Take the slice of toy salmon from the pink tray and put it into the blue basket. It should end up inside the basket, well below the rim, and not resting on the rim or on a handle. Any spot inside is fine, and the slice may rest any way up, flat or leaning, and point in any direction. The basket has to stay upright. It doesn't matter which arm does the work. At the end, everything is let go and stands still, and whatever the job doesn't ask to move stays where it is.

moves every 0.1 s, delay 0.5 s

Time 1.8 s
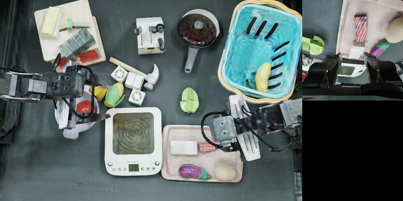C577 R542695271447584491520501402040 L477679290584554497502503600061

R509502494500496498500
R506501495500497499500
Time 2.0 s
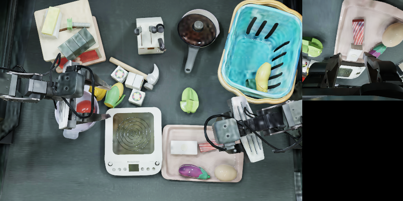C577 R544695270449585490523502403040 L477679290584554497502503600061

R503500496
R502500497
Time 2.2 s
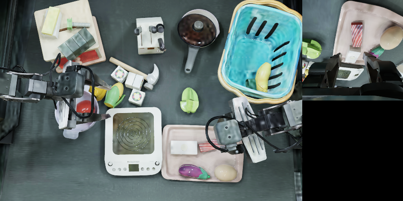C577 R545696270450586489523501403040 L477679290584554497502503600061

R502500497
R501499497
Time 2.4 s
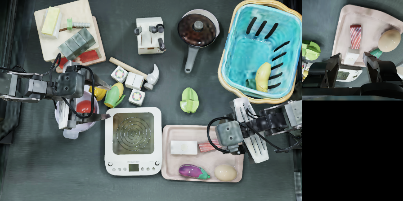C577 R547696269451587488525501403040 L477679290584554497502503600061

R500499497
R501500497
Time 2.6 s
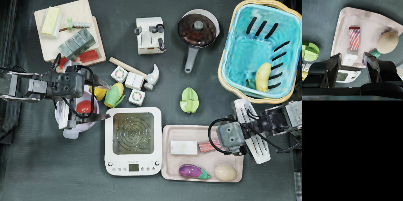C577 R547697269452587488526501403040 L477679290584554497502503600061

R501499497
R500499497
R501499497
R500499497
R500499497
R501499497
R500499497
R493506494502498494500
R485513491504499487500
R480518490505499482500
R480520490505499481500
R487522492503499488500
R492519494501499495500
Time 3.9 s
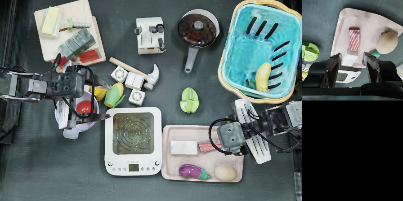C577 R548698269454588488527501404040 L477679290584554497502503600061

R495516494
R495512495
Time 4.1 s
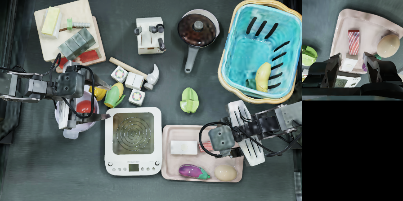C577 R545701268465593491527501404040 L477679290584554497502503600061

R496510496
R499509496
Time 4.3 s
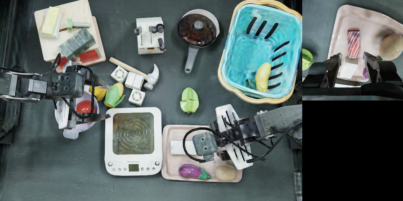C577 R543706267475597494526501404040 L477679290584554497502503600061

R501510497
R502507497
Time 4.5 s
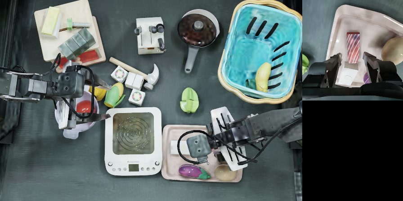C577 R543708267476597494527501404040 L477679290584554497502503600061

R502507497
R503508497
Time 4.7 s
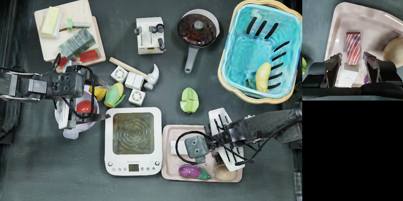C577 R541711267475597494526501404040 L477679290584554497502503600061

R503510498
R505509498
